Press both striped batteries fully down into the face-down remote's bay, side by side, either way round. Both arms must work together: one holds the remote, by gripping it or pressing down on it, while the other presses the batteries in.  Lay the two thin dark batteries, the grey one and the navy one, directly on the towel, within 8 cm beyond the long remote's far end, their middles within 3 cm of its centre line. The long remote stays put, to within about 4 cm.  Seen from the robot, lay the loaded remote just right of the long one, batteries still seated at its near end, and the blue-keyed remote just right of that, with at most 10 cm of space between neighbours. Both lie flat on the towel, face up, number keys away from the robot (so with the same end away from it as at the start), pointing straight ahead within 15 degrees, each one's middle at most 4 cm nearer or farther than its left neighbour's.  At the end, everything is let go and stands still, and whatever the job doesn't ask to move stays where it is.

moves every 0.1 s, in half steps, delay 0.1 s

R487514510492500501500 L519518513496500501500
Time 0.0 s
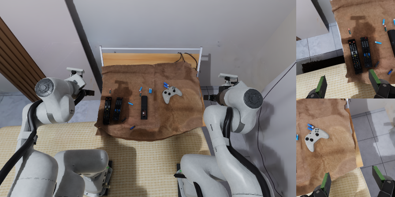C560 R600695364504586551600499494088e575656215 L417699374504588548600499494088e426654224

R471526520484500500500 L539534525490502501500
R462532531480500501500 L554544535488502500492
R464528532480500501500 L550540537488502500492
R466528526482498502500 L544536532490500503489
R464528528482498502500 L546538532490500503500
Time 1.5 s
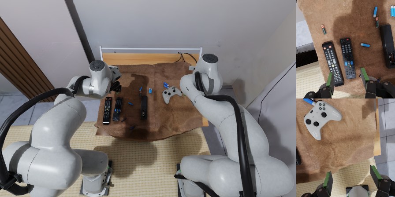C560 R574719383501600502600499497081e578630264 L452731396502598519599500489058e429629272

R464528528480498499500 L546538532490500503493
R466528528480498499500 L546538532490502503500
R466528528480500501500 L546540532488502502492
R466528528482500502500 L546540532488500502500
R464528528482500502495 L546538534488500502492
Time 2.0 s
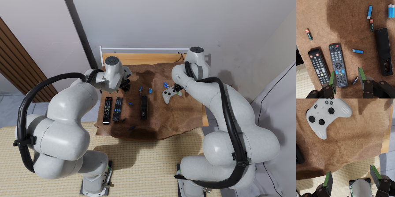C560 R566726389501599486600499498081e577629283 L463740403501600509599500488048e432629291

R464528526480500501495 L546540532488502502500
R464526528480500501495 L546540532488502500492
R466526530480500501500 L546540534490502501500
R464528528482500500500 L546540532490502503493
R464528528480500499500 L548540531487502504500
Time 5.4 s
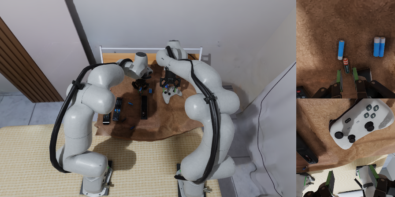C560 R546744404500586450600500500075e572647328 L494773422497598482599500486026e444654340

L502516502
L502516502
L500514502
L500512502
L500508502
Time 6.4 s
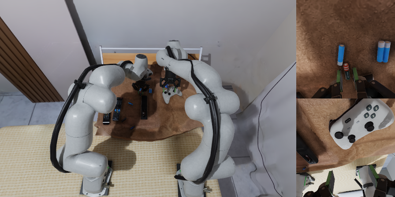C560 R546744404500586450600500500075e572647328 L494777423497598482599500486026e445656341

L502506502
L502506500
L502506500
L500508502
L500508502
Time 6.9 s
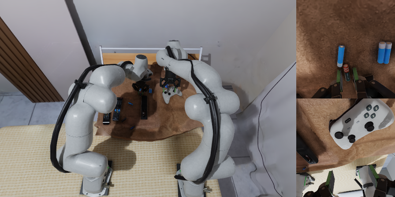C560 R546744404500586450600500500075e572647328 L494778423497598482599500486026e445656342

L500508502
L502506500
L502506500
L502508502
L500508502
L500510502
L500510502
L500512502
L500500500
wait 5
L500498500500500500474
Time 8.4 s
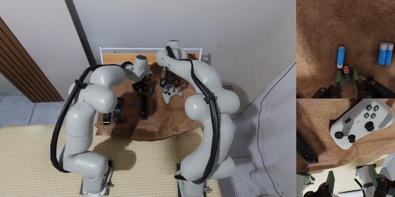C560 R546744404500586450600500500075e572647328 L494779423497598482599500486026e445656342

L500498500500500500474
L500500500500500500477
L500500500500500500487
L500494500500500500490
L500488500500500500490
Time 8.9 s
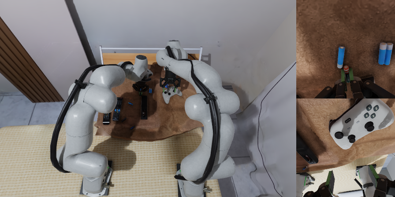C560 R546744404500586450600500500075e572647328 L494778423497598482599500486010e445656341

L500466500498500500490
L500450498
L502462498
L502488498
L502508498
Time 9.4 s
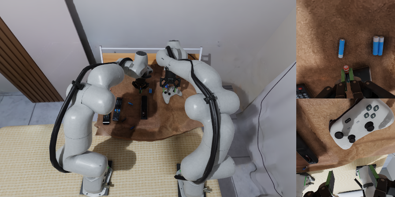C560 R546744404500586450600500500075e572647328 L494771422497598481599500486010e445653339

L502504502
L502496502
L502496500
hold
hold
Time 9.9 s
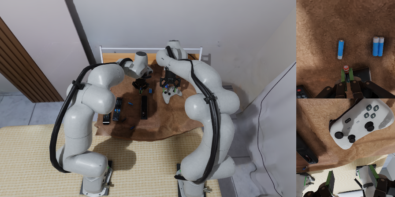C560 R546744404500586450600500500075e572647328 L494771423498598481599500486010e444653339

hold
L488482482504502501491
L476464465506504499491
L466462449508506499491
L465476447508506497491
R473512505 L467500445508506497491
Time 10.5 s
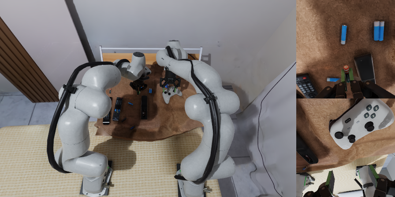C560 R546744404500586450600500500075e571648328 L489765416497599485599500483010e441645331

R446524511 L465502443508506497491
R429532515 L461498440508506499491
R433530517 L463498441508506497491
R439524516 L463502441508506497491
R437526516 L461502440508506497491
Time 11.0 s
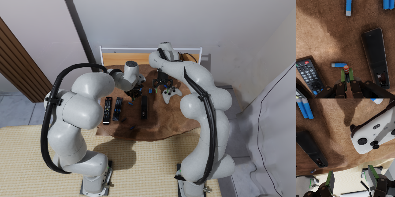C560 R533750406500586450600500500075e567653333 L480765401498600492597500477010e437636316

R435530516 L463500445508506499491
R437530516 L467500445508506497491
R439528516 L465500443508506497491
R442528515 L461500440508506497491
R462518509 L475498462
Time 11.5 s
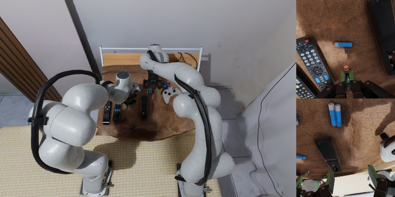C560 R515758410499587450600500500075e561662339 L469765385500600499596500471010e434630300

R469520508 L492500487
R470518510 L503502504
R462524509 L502502502
R477516505 L500500502
R487510504
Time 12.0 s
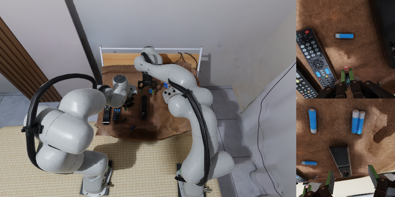C560 R507763412499586450600500500075e557669343 L469765383500600500596500471010e434629295

R489508507
R483516504
R483514504
R488508502
R489506505
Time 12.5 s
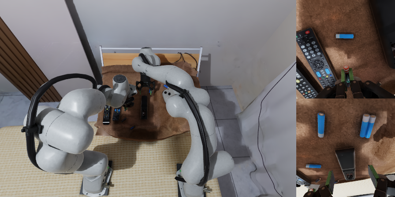C560 R504766413499586450600501499075e555672344 L468765384500600500596500471010e434629295

R490510503
R488510502
R494506501
hold
hold
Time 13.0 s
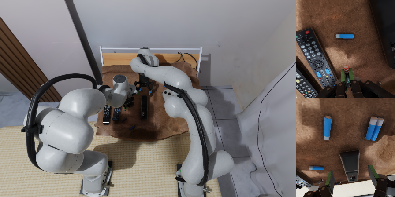C560 R502767413499586450600501499075e554674345 L468765384500600500596500471010e434629295

hold
hold
hold
hold
hold
hold
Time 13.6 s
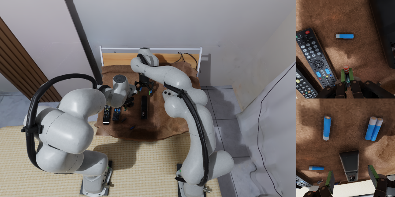C560 R502767413500586450600500500075e554674345 L468765384500600500596500471010e434629295

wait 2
R504518488
R507538475500502500500
R506546471
R501538474
R500520486 L508500473
R499514490 L513500445
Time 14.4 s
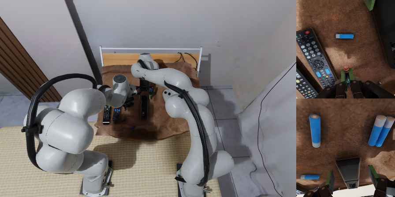C560 R503776408500586449600499499075e554672344 L469765383500600500596500471010e434629294

R499508494 L518498426
R499504494 L515496429
R499504496500502502478 L515498433
R498502498500500502478 L515500433
R498500498500500502460 L515498431
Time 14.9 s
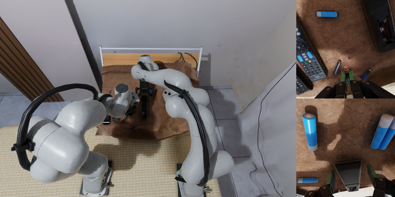C560 R503778407500586449600500499066e554671344 L473765367500600500596500471010e432628282

R498498500500500500460 L513498431
R498500500500502500460 L515500431
R498500498500502500460 L515500433
R500480500500500500460 L516498442
R500458502500500500460 L515498448
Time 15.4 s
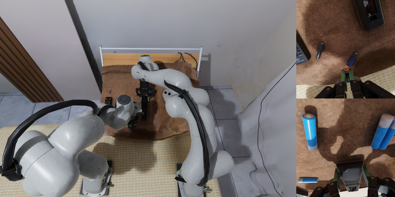C560 R503777407499586450600500498050e555671344 L477765349500600500596500471010e429629269

R499458510500514500490 L516498474
R498476516500528500490 L517500494
R501504520500536502490 L520500529
R499508522500538502490 L524502548
R498518516500522502490 L524502564
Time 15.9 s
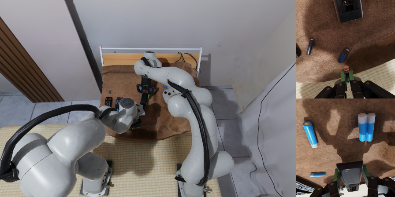C560 R503772412487586451597500475050e557669343 L482765350501600500596500471010e430630270

R499526508500508500490 L524502564
R496528501 L524500562
R497518504 L522500561
R500506502 L522500561
R500504502 L522500563
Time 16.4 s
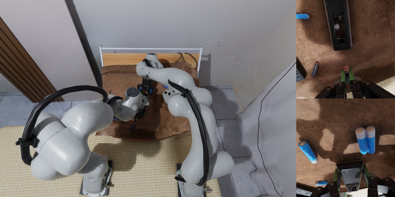C560 R503777413486586452596500471050e557671345 L488765366501600500596500471010e436629286

R500504500 L515500536
R500502500 L512504530
L510504528
R500502500 L513506536
L510512530
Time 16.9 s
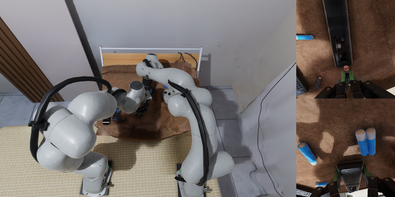C560 R503778412486586452596500471050e557671345 L492766375500600500596500471010e438630296

L508512519
L506510515
L504508515
L502506514
L502506512
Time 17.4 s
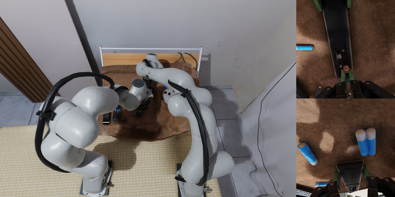C560 R503778412486586452596500471050e557671345 L494769380500600500596500471010e439632303

L504508513
L504508513
L503504508
hold
hold
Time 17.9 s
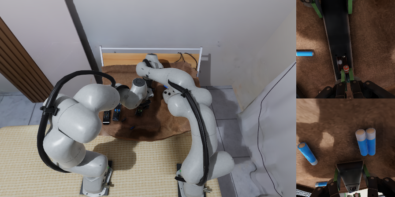C560 R503778412486586452596500471050e557671345 L494770382500600500596500471010e440633307

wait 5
L499500504
L501502510
L502504512
L502506514
L502506514
L502504514
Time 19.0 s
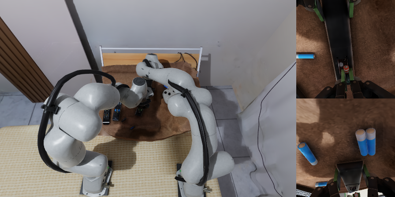C560 R503778412486586452596500471050e557671345 L495771385500600500596500471009e440633309

L503508508
L501512504
L500510502
L501508504
L502508502
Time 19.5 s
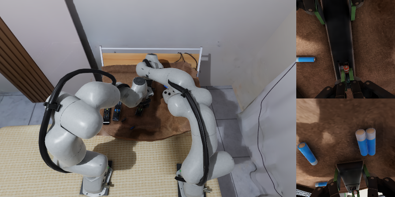C560 R503778412486586452596500471050e557671345 L495772385500600500596500471009e440634311

L502508502
L502508502
L502508502
L502508502
L502510502
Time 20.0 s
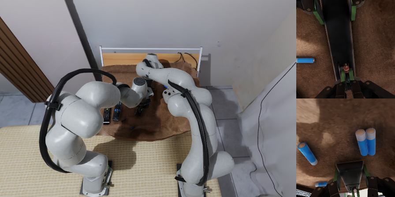C560 R503778412486586452596500471050e557671345 L495773385500600500596500471009e440634311

L502508502
L500500500
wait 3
L500500498
L499500494
L499500496
hold
L500500502500500500514
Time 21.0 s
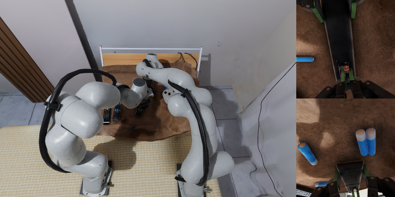C560 R503778412486586452596500471050e557671345 L494773385500600500596500471009e440634311

L502500502500500500507
L502500500500500500506
hold
L500494500
L500486502
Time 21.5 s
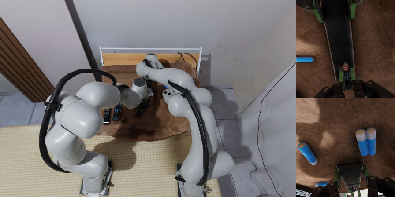C560 R503778412486586452596500471050e557671345 L495773385500600500596500471016e440634311

L498484502500500500493
L494488501500500500493
L496496499498500500486
L496500499498500500492
L500498500500500502493
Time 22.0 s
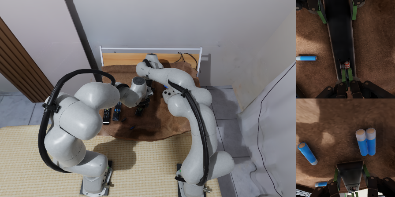C560 R503778412486586452596500471050e557671345 L494771385500600500596500471000e440634309

hold
hold
hold
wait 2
L500504502
L501508504
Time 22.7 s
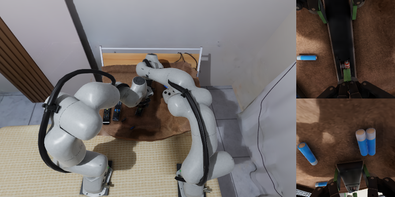C560 R503778412486586452596500471050e557671345 L494771385500600500596500471000e440634309

L501510504
L503508504
L502506502
L502506502
L502506502
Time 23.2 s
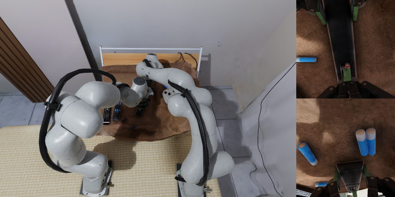C560 R503778412486586452596500471050e557671345 L494773386499600500596501471000e440634311

L500506502
L500508502
L500510502
L502512500
L502512500
L502512500
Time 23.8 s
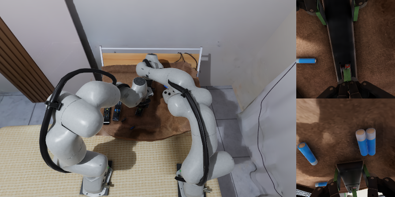C560 R503778412486586452596500471050e557671345 L494774386499600500596501471000e440634312

L500510500
L500510500
L500512500
L500514500
L500516500
L500518500
L500500500
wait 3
L500480500
L500458500
L476452515502496500525
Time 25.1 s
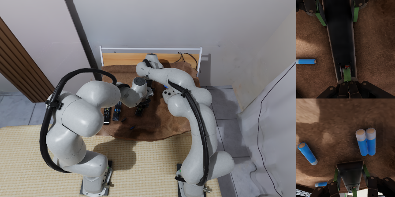C560 R503778412486586452596500471050e557671345 L494772386500600500596500471000e440634312

L454466528504494501525
L461492523502496500522
L469500522502496498513
L471496524504494499500
L446496539504490499500
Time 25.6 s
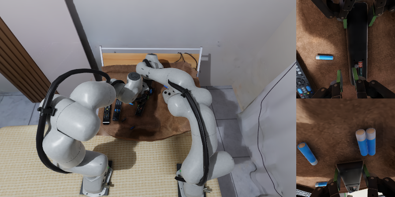C560 R503778412486586452596500471050e557671345 L486766392500600502597501476025e437633307

L440498539504492501500
L447500537506492501500
L448500540506492499500
L446502541504492499500
L446502539504492499500
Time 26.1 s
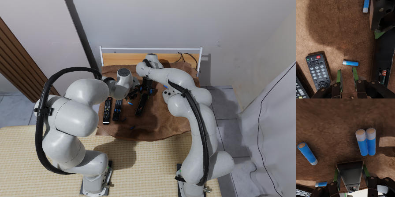C560 R503778412486586452596500471050e557671345 L469766403500600507599501485025e434633310

L450500540504492499500
L448500540504494499500
L446500541504492501500
L446500543504492501500
L448500542506492501500
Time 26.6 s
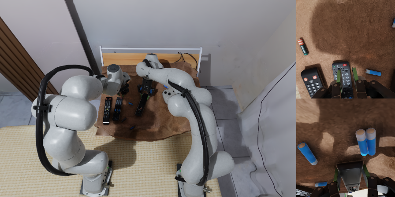C560 R503778412486586452596500471050e557671345 L455766414500599510600501493025e431634313

L448500542506492499500
L446502539504492499500
L448502540504494499500
L473500525
L477504521502496498500
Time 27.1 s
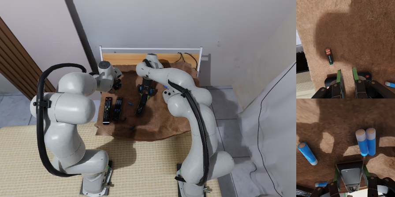C560 R503778412486586452596500471050e557671345 L442766422499599514600501499025e429636318

L477506521502494498500
L468508526504494501500
L477512519
L488512513502498500500
L488510513
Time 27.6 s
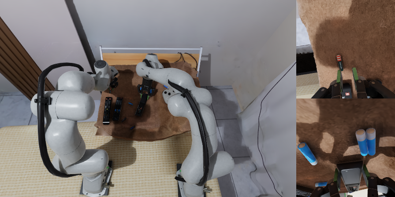C560 R503778412486586452596500471050e557671345 L436768427499599516600500503025e427637321

L489510511502496500500
L493508509
L493506509
L491506509
L491506509502498498500
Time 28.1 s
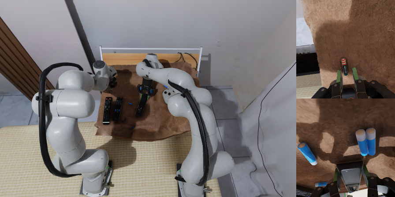C560 R503778412486586452596500471050e557671345 L433770429499599516600500505025e426639323

L495506505
L499502504
hold
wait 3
L504510497
L503522494500498500500
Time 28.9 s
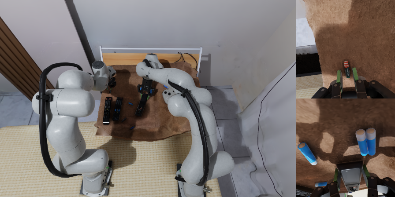C560 R503778412486586452596500471050e557671345 L432771430499599517600499506025e426640325

L503530496
L500528502
L498520502
L498514502
L500510502
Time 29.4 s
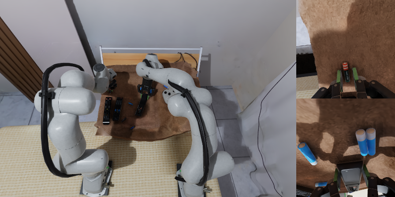C560 R503778412486586452596500471050e557671345 L433777429500599517600499507025e426641327

L500508502
L500506502
L498504502
L498502502500500502475
L498502502500500502475
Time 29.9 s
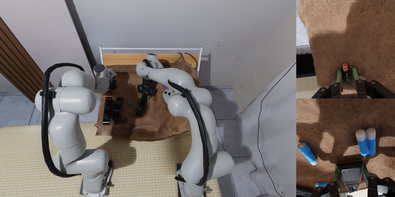C560 R503778412486586452596500471050e557671345 L433778429500599517600499506022e426642328

L500502502500498502478
L500502500500498500488
L500496500500500500490
L500490500500500500491
L500468500500500500491
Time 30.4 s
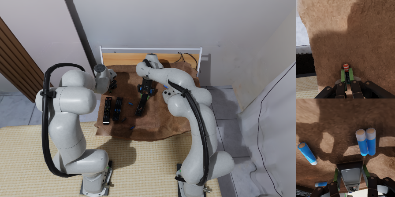C560 R503778412486586452596500471050e557671345 L432778430499599517600500507010e426641328

L500446498
L501458496
L501486494
L500510498
L502504500
